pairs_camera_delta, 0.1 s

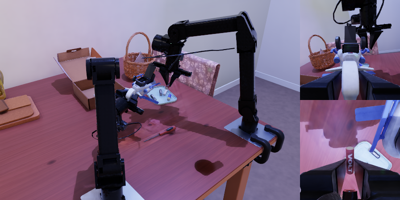R 82 -68 1143, -9 80 59, -90 -32 30, 13. L -60 -27 1059, 52 -48 71, 84 45 -31, 24. Camera 633, 0 -87 -50

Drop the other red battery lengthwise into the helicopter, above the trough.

R: position x=-17 y=-23 z=-58 rotation rx=+3.5 ry=+1.1 rz=+5.0 grip=-13 | L: position x=+0 y=+0 z=+0 rotation rx=+0.0 ry=+0.1 rz=+0.0 grip=-24
